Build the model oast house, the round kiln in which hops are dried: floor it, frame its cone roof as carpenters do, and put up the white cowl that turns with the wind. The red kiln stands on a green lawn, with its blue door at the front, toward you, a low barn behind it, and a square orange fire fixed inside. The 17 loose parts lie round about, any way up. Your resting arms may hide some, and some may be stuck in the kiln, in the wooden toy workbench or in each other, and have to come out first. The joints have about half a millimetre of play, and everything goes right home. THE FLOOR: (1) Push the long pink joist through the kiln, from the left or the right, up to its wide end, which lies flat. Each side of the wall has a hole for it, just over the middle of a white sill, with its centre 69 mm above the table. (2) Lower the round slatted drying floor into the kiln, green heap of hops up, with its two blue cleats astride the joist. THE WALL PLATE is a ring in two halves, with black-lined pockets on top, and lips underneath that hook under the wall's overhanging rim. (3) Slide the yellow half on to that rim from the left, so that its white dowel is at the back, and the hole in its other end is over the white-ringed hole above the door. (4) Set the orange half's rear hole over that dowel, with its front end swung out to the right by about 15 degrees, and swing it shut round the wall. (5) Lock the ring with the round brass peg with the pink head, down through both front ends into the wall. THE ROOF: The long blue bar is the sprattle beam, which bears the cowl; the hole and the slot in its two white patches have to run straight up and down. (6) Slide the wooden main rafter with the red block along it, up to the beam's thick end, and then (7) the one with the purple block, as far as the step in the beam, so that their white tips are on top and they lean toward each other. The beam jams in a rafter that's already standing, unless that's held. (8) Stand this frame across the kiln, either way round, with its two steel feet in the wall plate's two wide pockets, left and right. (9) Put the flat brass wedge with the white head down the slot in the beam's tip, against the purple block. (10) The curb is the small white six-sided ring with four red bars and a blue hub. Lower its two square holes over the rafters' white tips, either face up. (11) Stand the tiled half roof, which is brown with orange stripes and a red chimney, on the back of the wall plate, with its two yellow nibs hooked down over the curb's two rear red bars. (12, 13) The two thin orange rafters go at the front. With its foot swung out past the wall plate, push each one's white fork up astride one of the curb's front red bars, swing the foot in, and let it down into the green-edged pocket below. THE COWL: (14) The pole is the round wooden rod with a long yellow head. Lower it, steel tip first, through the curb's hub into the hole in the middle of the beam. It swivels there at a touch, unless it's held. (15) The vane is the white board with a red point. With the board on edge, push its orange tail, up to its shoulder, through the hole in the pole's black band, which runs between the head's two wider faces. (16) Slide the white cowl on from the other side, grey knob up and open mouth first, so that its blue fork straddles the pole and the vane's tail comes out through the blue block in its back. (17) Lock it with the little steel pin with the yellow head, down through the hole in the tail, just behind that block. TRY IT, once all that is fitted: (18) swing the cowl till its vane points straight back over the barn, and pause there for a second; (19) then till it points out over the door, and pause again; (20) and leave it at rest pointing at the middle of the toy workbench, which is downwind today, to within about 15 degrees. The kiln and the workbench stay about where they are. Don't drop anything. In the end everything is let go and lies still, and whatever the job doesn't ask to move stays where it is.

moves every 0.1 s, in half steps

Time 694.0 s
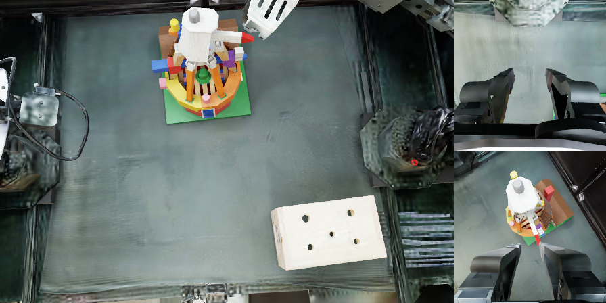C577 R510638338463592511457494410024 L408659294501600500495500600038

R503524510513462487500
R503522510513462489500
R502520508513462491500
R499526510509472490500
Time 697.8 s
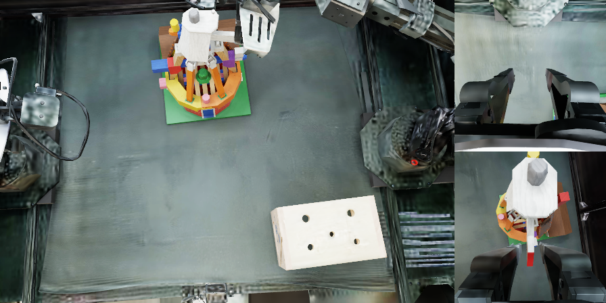C577 R505656341466593511493509401024 L408660294500600500495500600038

R499526516504482494500
R501520522506480494500
R501518524506480494500
R499514524506480496500
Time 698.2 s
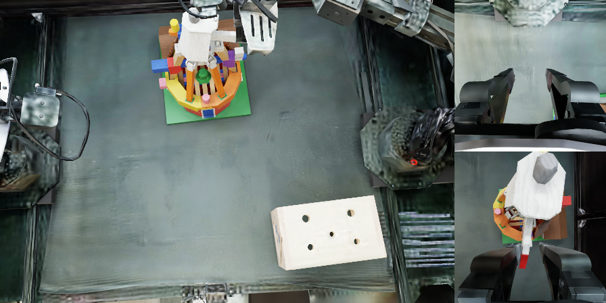C577 R505658344467594511507514401024 L408660294500600500495500600038

R496510530508472496500
R494506534510466497500
R492504538512462495500
R492506536512462495500
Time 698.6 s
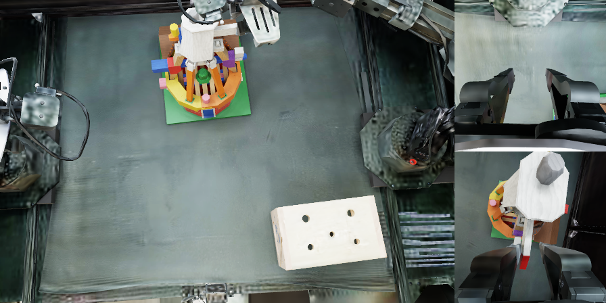C577 R504658348467594511527521406024 L408660294500600500495500600038

R488506535512460495500
R486506535512460495500
R484506533512460495500
R482506533512462495500
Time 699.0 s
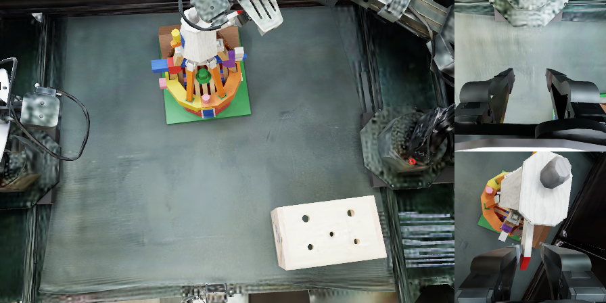C577 R501658353467594512555529421024 L408660294500600500495500600038

R480506531512462495500
R480508531512462495500
R478506529512460495500
R476506529512460495500
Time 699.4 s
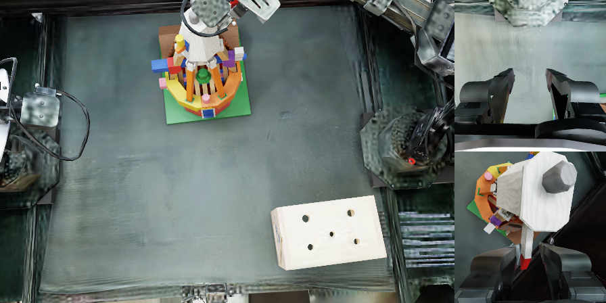C577 R497658357468594512574533442024 L408660294500600500495500600038

R474506527512462497500
R473506524512462495500
R473504522512462495500
R471506518512460495500
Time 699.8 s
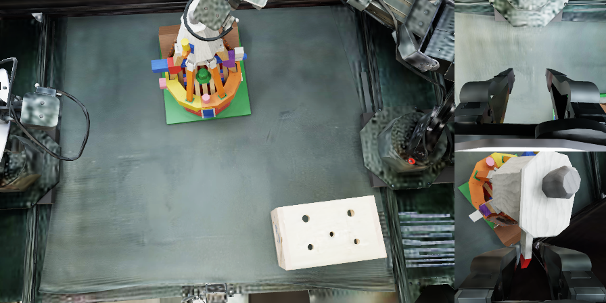C577 R492658361467594512587535466024 L408660294500600500495500600038

R471506516512460495500
R469508512512460495500
R473506508510466495500
R478504505508474496500
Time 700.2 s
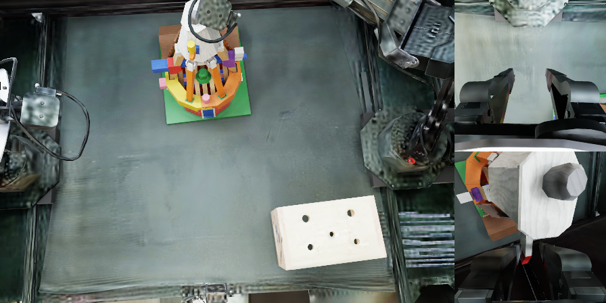C577 R488658363467594512593534488024 L408660294500600500495500600038

R482504501506478496500
R482506499506478496500
R482504497506478496500
R482504499506478496500
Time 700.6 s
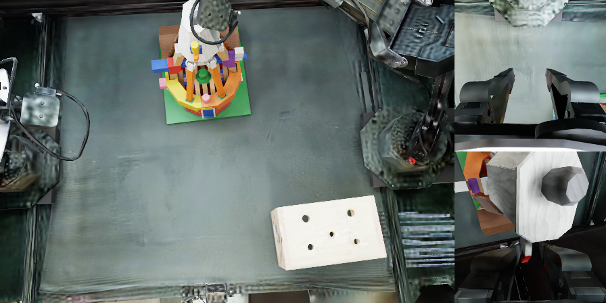C577 R484658363467594512595532505024 L408660294500600500495500600038

R482506497506478496500
R482506499506478496500
R488504497502486498500
R494504498500494500500
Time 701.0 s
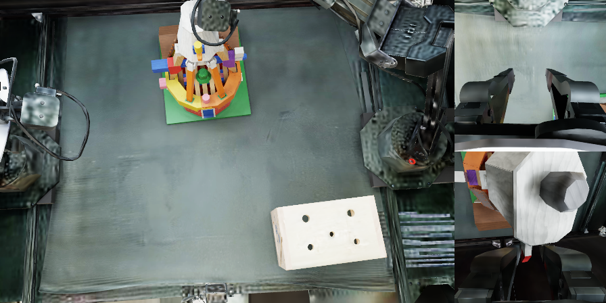C577 R482658363467594512594531516024 L408660294500600500495500600038

R498504498
R498506498
R500506498
R500506498
R500506498
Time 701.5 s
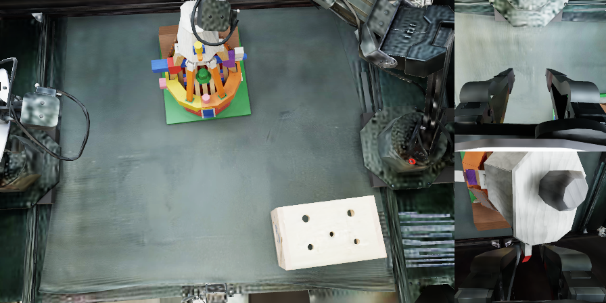C577 R482658363467594512594531516024 L408660294500600500495500600038

R500504498
R502504500
R502506500
R502504500
R502506500
R500504498
R502504500
R502506500
R502504500
R502504500
R500504498
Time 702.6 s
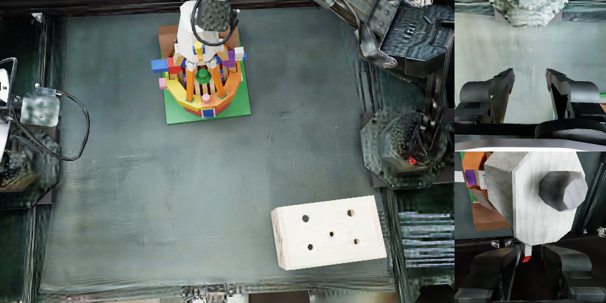C577 R482658363467594512594531517024 L408660294500600500495500600038

R500504498
R502506500
R502506500
R502504500
